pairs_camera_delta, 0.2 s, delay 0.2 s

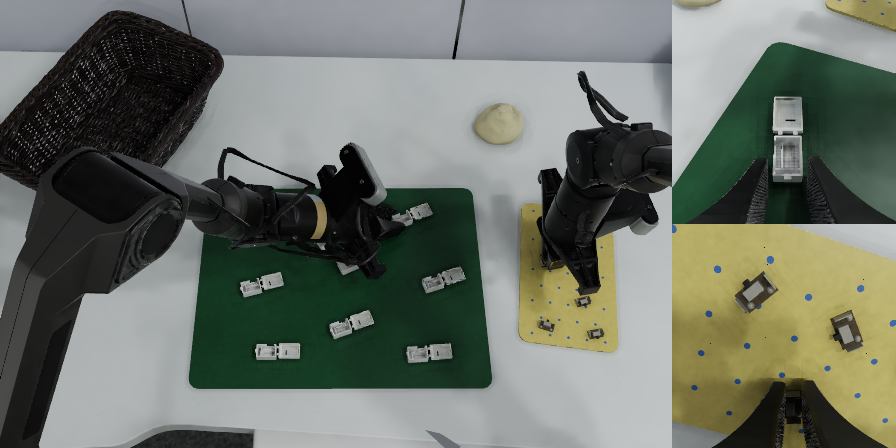R 278 42 955, 2 50 86, 16 85 -50, 10. L 72 -4 983, 75 2 66, 38 80 -46, 21. Camera 866, -1 -50 -86

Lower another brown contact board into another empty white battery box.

R: position x=-53 y=-31 z=-12 rotation rx=+1.1 ry=-2.4 rz=-2.9 grip=-5 | L: position x=+0 y=+0 z=+0 rotation rx=+0.1 ry=+0.0 rz=-0.1 grip=-9
